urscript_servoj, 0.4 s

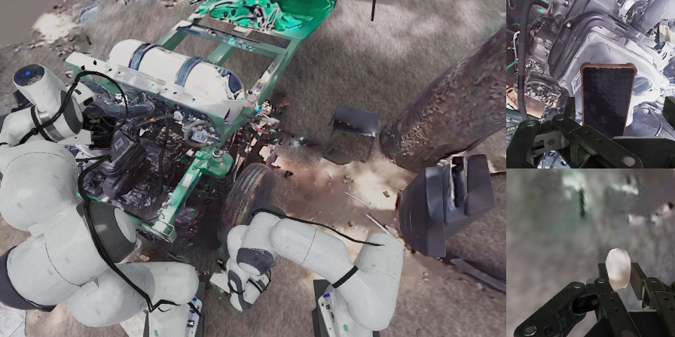R joints 64 84 5 -107 14 212 79, 211 153 41, 19 28 -94, 47 82 34, 28. L joints 0 -17 27 -125 6 126 21, 479 560 740, 27 7 -96, -6 100 6, 88. Camera -187 36 1528, 55 -2 -84, -3 -100 1
servoj([1.1185, 1.4716, 0.0875, -1.8674, 0.2489, 3.7087, 1.3829]) # right
rq_move(174) # right
servoj([-0.0070, -0.2936, 0.4784, -2.1855, 0.0972, 2.2015, 0.3591]) # left
rq_move(0) # left

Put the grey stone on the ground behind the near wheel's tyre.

servoj([1.1284, 1.5198, 0.0763, -1.7958, 0.2488, 3.6854, 1.3779]) # right
rq_move(255) # right
rq_move(1) # left
